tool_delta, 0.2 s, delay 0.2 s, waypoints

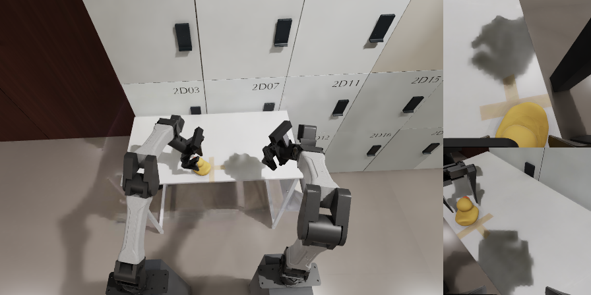R 168 832 534, -60 57 56, 68 -1 74, 74. L -125 936 577, 71 69 -12, -15 -2 -99, 74. Camera 987, -2 82 57, 100 3 0

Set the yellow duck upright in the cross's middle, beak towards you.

R499500501500500500500 L500496499503499501501
